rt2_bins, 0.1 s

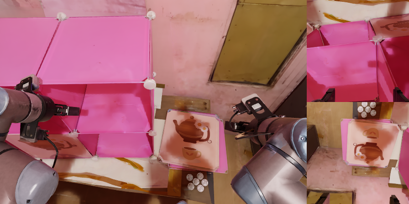R 382 -297 625, 51 -2 -86, 2 100 -2, 88. L 378 309 619, 48 -1 -88, 0 100 -1, 88. Camera 85 -34 1187, 53 6 -84, 11 -99 0

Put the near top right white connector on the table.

0 135 139 132 133 119 124 0 128 128 128 128 128 128 0
